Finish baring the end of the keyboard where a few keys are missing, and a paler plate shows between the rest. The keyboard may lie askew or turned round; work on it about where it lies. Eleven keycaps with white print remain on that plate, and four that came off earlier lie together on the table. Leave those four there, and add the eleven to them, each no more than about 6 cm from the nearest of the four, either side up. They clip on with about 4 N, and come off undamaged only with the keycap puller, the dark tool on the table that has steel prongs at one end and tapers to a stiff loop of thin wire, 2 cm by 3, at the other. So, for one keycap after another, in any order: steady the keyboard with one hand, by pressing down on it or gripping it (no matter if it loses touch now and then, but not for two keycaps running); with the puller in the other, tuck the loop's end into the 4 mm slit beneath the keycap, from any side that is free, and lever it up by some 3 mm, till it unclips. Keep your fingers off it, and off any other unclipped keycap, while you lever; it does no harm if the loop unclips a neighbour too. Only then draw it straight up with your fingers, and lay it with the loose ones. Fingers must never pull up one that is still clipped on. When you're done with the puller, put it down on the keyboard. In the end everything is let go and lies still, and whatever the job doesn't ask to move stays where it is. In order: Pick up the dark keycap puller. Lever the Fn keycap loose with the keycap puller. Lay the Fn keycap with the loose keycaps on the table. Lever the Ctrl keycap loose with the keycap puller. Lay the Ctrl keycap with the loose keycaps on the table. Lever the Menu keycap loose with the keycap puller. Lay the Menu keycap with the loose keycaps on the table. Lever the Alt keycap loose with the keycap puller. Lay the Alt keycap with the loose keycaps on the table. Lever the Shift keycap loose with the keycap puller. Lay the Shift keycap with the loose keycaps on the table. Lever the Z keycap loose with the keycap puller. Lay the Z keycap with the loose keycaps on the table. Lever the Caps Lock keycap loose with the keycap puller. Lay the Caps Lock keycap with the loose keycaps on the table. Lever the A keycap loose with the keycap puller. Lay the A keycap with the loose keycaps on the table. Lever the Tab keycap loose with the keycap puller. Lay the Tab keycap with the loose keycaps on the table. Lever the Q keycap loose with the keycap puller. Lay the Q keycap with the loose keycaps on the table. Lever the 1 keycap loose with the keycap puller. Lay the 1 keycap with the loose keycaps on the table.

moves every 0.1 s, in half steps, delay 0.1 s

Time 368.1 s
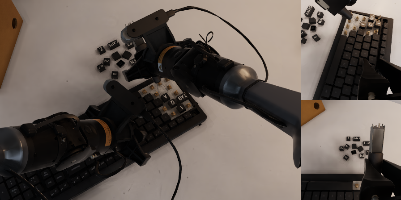C563 R494650354464572559585500552024 L492659316540582540572499431026

R498472506 L491512492498500506500
R498472506 L491512492496500505500
R499472507 L491512492495500506500
R498474506 L491512492496502507500
R498474506 L491512492498502506500
